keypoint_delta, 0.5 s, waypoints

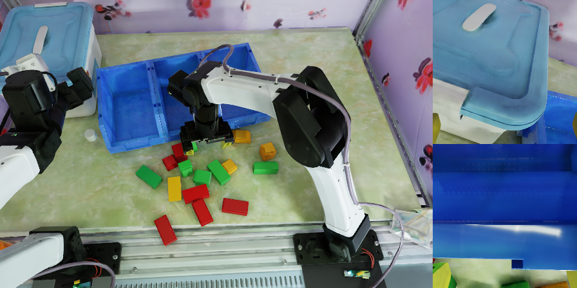R -25 679 375, -1 100 -10, 97 4 26, 78. L -371 509 457, -26 33 91, 91 -22 35, 93. Camera 707, 0 87 50, 100 0 0

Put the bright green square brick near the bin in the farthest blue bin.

R480498465495497554465495570 L500500500
